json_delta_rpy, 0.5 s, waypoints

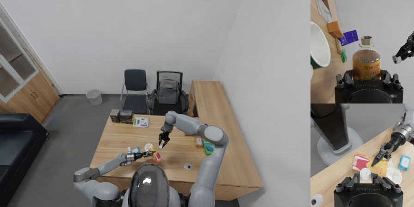R 421 -36 279, -34 25 -91, 59 81 0, 28. L 415 14 168, 23 -97 7, -26 1 96, 68. Camera -94 -28 1346, 68 5 -73, 6 -100 -1

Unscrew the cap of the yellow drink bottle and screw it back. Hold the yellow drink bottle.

{"right": {"position": {"x": 0.5, "y": 0.2, "z": 0.3}, "grip": 0.00}, "left": {"position": {"x": 0.1, "y": 0.0, "z": 2.9}, "rotation": {"roll": -9.1, "pitch": 11.4, "yaw": -0.9}, "grip": 0.27}}
